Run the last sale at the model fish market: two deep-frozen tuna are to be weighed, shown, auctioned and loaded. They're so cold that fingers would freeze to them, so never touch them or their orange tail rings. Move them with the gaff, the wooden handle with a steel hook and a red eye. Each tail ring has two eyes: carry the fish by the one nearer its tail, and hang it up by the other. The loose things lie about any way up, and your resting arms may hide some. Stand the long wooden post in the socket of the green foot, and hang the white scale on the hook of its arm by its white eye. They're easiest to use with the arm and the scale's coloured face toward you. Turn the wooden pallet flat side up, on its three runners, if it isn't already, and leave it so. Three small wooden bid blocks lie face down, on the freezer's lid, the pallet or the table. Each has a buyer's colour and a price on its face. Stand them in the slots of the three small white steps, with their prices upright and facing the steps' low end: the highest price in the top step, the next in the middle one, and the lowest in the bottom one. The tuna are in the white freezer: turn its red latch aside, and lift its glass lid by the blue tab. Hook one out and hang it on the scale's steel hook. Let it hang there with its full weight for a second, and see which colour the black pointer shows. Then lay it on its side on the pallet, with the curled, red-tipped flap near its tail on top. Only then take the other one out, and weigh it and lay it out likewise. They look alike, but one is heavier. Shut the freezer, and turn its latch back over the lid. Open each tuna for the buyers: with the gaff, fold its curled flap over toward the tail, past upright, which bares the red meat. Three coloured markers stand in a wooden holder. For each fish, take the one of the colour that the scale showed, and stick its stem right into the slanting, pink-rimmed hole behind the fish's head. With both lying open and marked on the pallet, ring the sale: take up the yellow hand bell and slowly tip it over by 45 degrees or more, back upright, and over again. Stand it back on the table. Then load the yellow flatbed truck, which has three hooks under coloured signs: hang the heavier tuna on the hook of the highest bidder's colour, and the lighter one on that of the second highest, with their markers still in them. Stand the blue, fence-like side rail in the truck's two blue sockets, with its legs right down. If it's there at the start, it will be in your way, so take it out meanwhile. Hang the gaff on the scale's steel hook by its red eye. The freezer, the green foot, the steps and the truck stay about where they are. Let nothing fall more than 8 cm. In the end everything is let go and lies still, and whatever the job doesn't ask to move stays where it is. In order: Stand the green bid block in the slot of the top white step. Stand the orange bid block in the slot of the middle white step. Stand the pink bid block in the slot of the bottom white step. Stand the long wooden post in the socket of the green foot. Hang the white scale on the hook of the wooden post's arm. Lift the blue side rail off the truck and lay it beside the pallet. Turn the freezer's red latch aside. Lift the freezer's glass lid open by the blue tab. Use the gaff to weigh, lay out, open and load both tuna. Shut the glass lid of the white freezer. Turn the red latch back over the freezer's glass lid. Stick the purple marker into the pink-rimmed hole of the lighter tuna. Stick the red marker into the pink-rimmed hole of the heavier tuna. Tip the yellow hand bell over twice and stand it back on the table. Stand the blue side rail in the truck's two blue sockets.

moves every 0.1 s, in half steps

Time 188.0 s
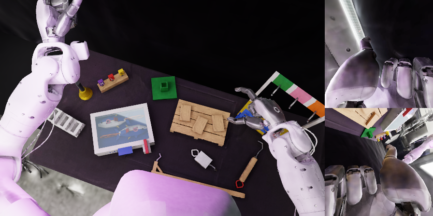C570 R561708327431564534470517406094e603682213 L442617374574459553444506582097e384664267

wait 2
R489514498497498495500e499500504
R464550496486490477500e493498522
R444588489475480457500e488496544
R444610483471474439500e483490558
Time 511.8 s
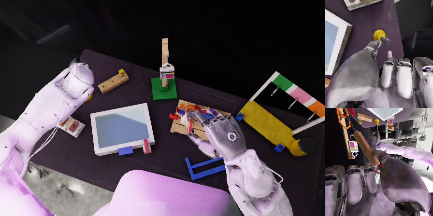C570 R516669301439560552486556419017e592699208 L413729361449586498496500600035e389664272

R517482504500506500490
R517482504
R519482504498504500490
R517482504498506499490
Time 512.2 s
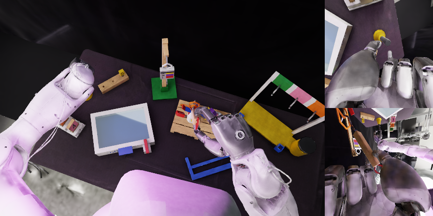C570 R520665302441561554483556419017e593697209 L413729361449586498496500600035e389664272

R517482504500506498490
R520484506500506500490
R520484506500506500490
R513490503
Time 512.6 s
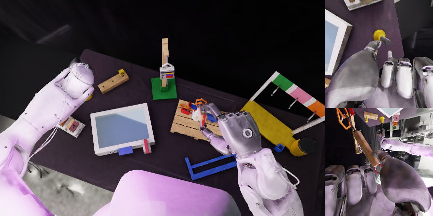C570 R523661303444561556480556419017e594696210 L413729361449586498496500600035e389664272

R515492503498504500490
R519490504498506500490
R522488505500508500490
R513494503
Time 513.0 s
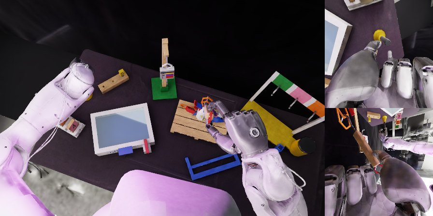C570 R527659304446561558476555420017e594696209 L413729361449586498496500600035e389664272

R515496505500504500490
R524494505498506500490
R526494506498506500490
R515496505
